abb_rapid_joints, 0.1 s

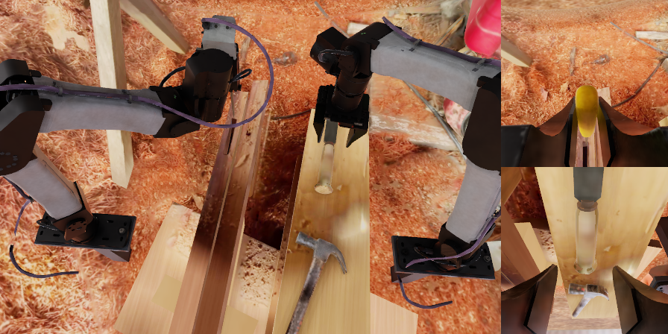R joints 42 112 91 -70 0 50, 237 -150 97, -1 -1 -100, -14 -99 1, 61. L joints -56 94 55 26 -50 -11, 349 102 209, 99 -10 -14, -9 -100 2, 19. Camera -193 19 781, 44 2 -90, 7 -100 1
T_ROB_R: MoveAbsJ [42.1,112.0,91.0,-69.7,-0.2,49.8], vmax, fine, tool0;
T_ROB_R: g_MoveTo 61.4;
T_ROB_L: MoveAbsJ [-56.4,94.3,54.9,26.4,-50.2,-11.0], vmax, fine, tool0;
T_ROB_L: g_MoveTo 19.2;

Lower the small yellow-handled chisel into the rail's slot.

T_ROB_R: g_MoveTo 62.2;
T_ROB_L: MoveAbsJ [-56.6,94.3,54.4,26.6,-50.2,-11.0], vmax, fine, tool0;
T_ROB_L: g_MoveTo 0.0;
